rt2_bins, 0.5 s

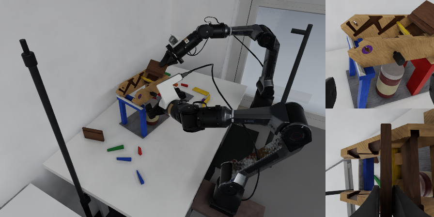R 423 -14 282, 58 55 -60, -14 -66 -73, 10. L 315 217 278, 79 -51 -34, -47 -86 19, 88. Camera -27 787 775, 38 -68 -63, -87 -49 0

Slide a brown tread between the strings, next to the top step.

0 129 128 128 128 128 127 255 128 127 131 125 126 127 0
